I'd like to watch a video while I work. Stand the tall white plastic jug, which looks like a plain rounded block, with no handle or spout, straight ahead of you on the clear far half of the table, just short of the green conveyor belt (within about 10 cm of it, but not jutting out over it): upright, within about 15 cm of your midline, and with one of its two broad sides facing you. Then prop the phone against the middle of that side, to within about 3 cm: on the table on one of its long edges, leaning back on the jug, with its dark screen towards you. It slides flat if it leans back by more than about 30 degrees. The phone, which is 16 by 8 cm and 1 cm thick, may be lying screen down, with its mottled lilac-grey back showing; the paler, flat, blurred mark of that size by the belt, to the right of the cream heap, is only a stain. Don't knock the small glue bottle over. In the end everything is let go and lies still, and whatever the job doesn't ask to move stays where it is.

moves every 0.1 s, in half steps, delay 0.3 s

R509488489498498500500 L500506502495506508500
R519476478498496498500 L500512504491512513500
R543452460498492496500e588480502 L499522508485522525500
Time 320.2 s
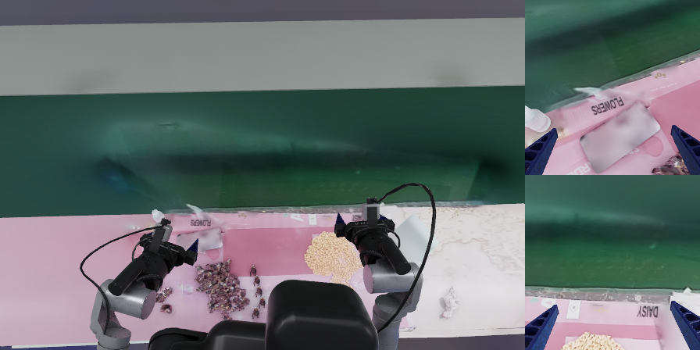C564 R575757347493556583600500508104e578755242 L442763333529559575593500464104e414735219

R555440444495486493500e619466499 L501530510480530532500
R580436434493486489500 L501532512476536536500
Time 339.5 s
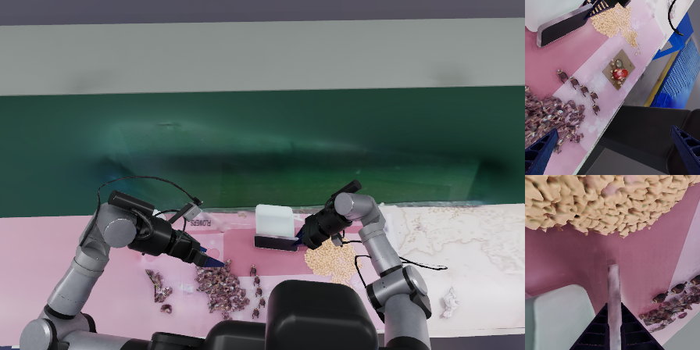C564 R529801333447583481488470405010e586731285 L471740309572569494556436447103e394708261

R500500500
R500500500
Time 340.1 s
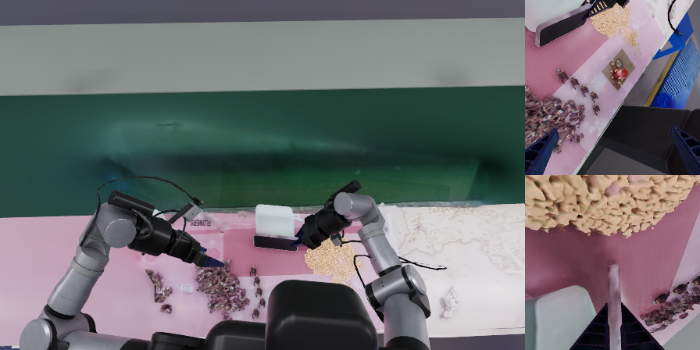C564 R529802334447583481488471405010e586730286 L471740309572569494556436447103e394708261

R502502500500500500512
hold
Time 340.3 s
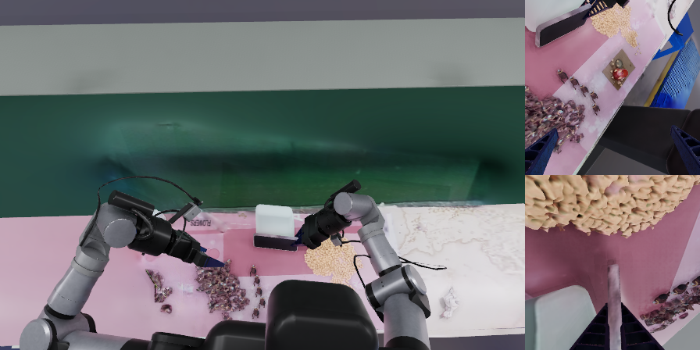C564 R529802334447583481488471405011e586730286 L471740309572569494556436447103e394708261

hold
hold
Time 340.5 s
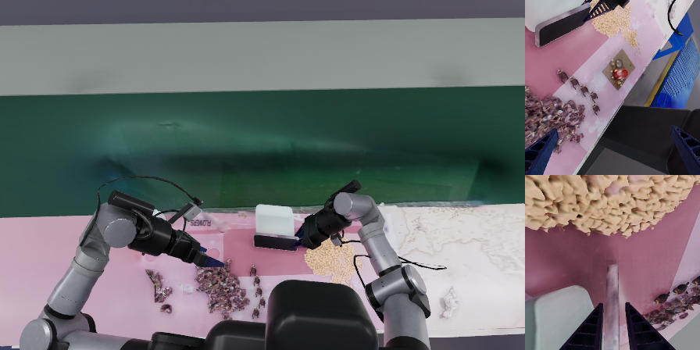C564 R529802334447583481488471405023e586730286 L471740309572569494556436447103e394708261

hold
hold
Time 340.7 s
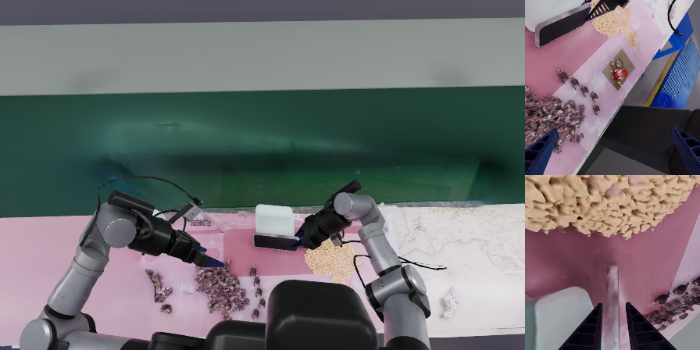C564 R529802334447583481488471405024e586730286 L471740309572569494556436447103e394708261

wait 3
R510494499
R520488500
R540478502
R552470502
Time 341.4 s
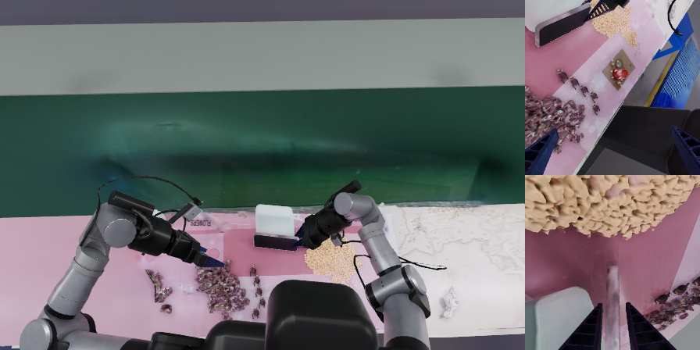C564 R529802334447583481488471405024e586730286 L471740309572569494556436447103e394708261

R566452501500500500540
R569436498500500500540
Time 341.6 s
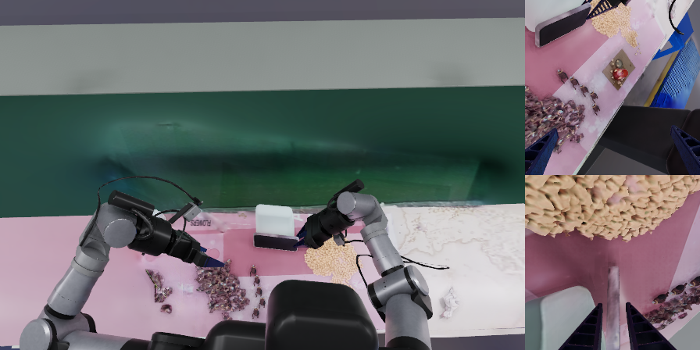C564 R532800334447583481488471405024e588730285 L471740309572569494556436447103e394708261

R557438490500500500533
R544446483500500500514
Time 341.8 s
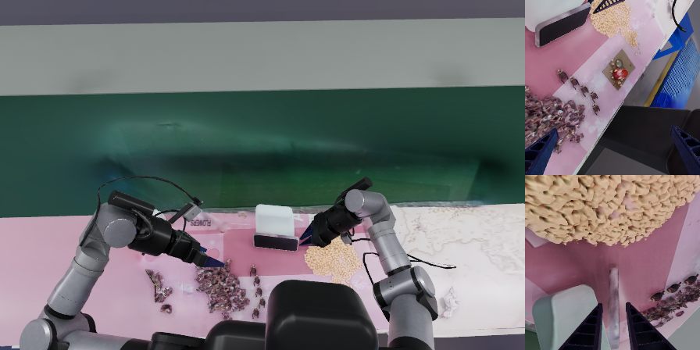C564 R538796334447583481488470405030e591728285 L471740309572569494556436447103e394708261

R528464483500498500505
R517478490
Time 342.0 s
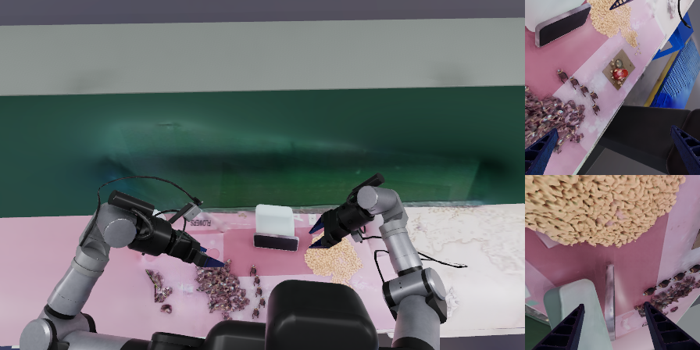C564 R545790334447583481488470405061e596727284 L471740309572569494556436447103e394708261

R505490492e519490494
R504496496e517490496
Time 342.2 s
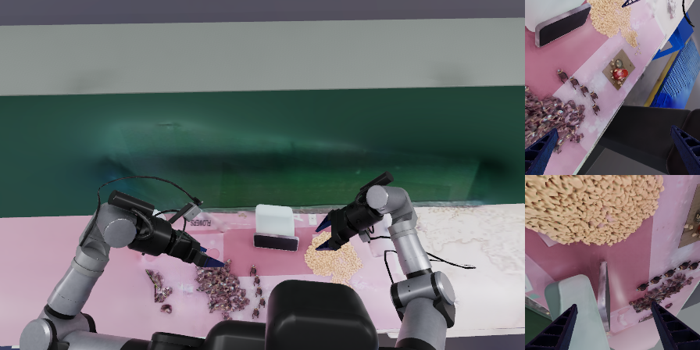C564 R549785332447583481488470405069e600726282 L471740309572569494556436447103e394708261

R504502498
hold
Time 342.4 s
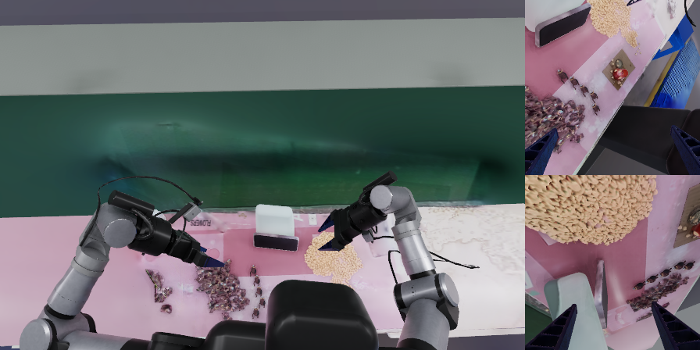C564 R550783331447582481489470405070e602725281 L471740309572569494556436447103e394708261

hold
hold
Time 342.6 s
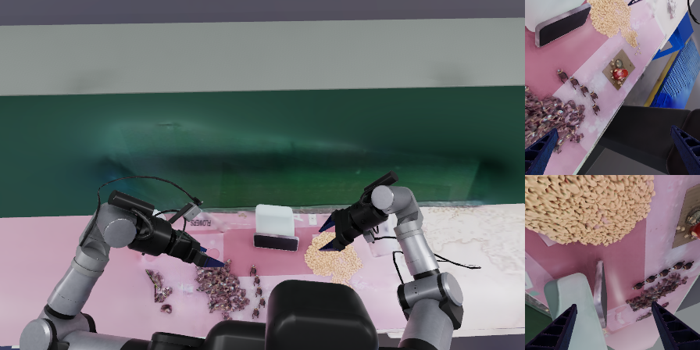C564 R550783331447583481489470405070e603724281 L471740309572569494556436447103e394708261

hold
hold
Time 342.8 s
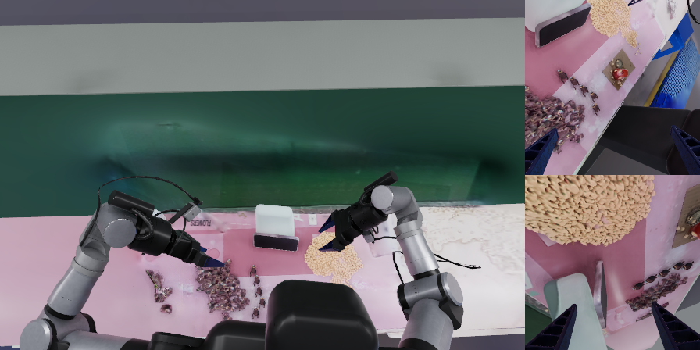C564 R550783331447583481489470405070e603724281 L471740309572569494556436447103e394708261

hold
hold
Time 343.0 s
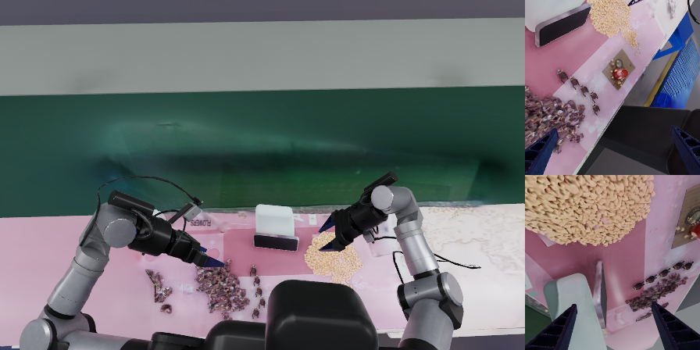C564 R550783331447583480489470405070e603724281 L471740309572569494556436447103e394708261

hold
hold
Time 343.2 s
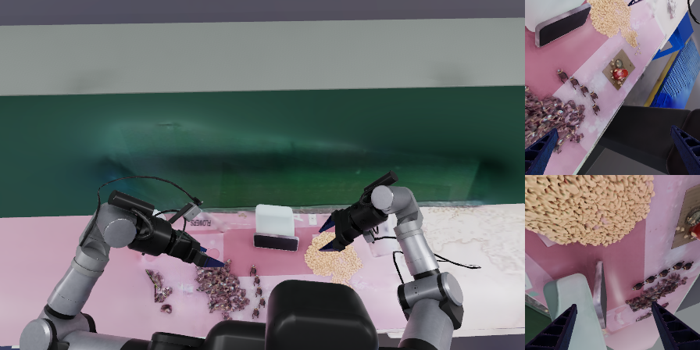C564 R550783331447583480489470405070e603724281 L471740309572569494556436447103e394708261

hold
hold
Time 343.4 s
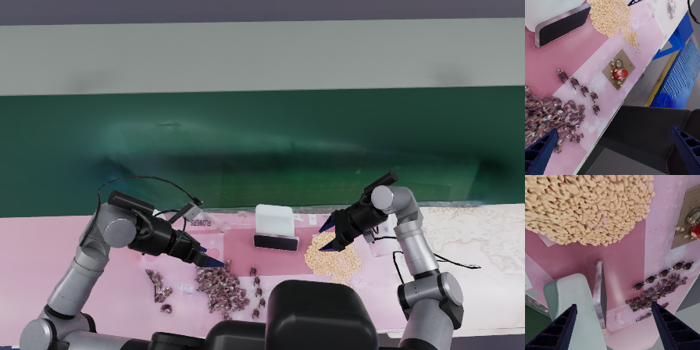C564 R550783331447583480489470405070e603724281 L471740309572569494556436447103e394708261

hold
hold
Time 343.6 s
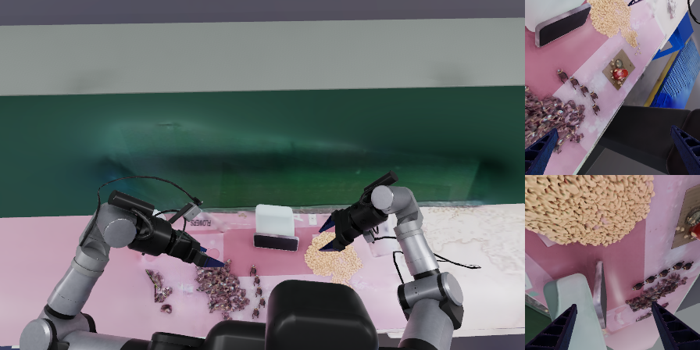C564 R550783331447583480489470405070e603724281 L471740309572569494556436447103e394708261

done
